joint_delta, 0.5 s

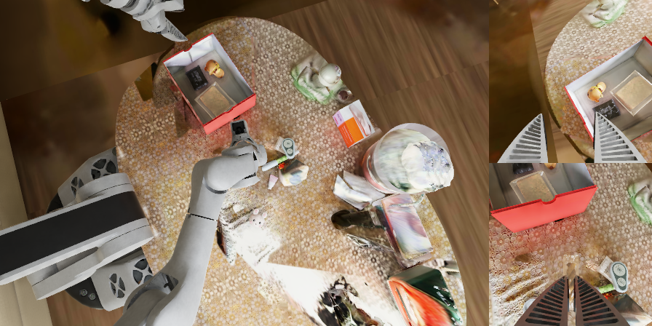R joints -10 -16 -61 -78 -16 -57 51, 548 2 125, 21 22 -95, 96 -25 15, 8. L joints -50 79 129 -111 -90 42 25, 519 411 242, 42 11 -90, -33 -90 -26, 74. Camera 432 -170 1118, 8 14 -99, 90 -44 1

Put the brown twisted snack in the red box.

R518574498426483391494498 L500500500500500500500502
